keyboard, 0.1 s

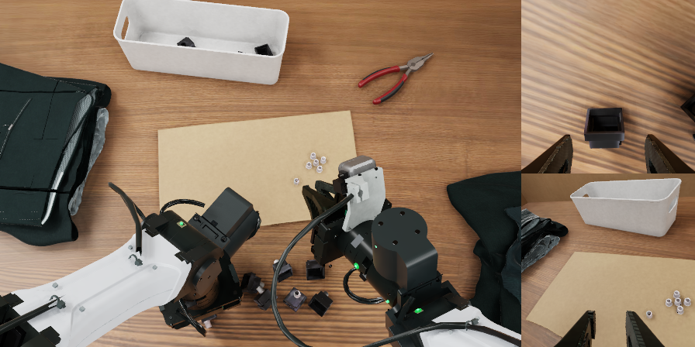R 58 760 325, -52 32 79, 85 27 45, 22. L -93 864 202, 1 100 1, 93 -1 36, 46. Camera 910, -2 91 42, 100 2 0

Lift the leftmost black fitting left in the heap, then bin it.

L> f2
